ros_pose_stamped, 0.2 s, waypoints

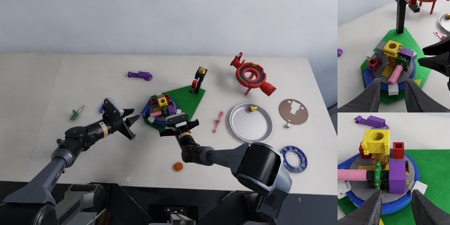R 319 19 93, 81 30 -51, 35 -94 0, 34. L 283 172 192, 62 -60 -51, -70 -71 -2, 27. Camera -17 24 871, 42 2 -91, 5 -100 0
right_pose: {position: {x: 0.3194, y: 0.0189, z: 0.0933}, orientation: {x: -0.855, y: -0.153, z: -0.488, w: 0.089}}
right_gripper: {position: 0.0336}
left_pose: {position: {x: 0.2828, y: 0.1720, z: 0.1923}, orientation: {x: 0.802, y: -0.333, z: 0.462, w: 0.181}}
left_gripper: {position: 0.0267}

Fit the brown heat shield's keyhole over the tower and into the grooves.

right_pose: {position: {x: 0.3204, y: 0.0165, z: 0.0933}, orientation: {x: -0.855, y: -0.152, z: -0.489, w: 0.087}}
right_gripper: {position: 0.0339}
left_pose: {position: {x: 0.2827, y: 0.1721, z: 0.1920}, orientation: {x: 0.803, y: -0.333, z: 0.461, w: 0.180}}
left_gripper: {position: 0.0268}
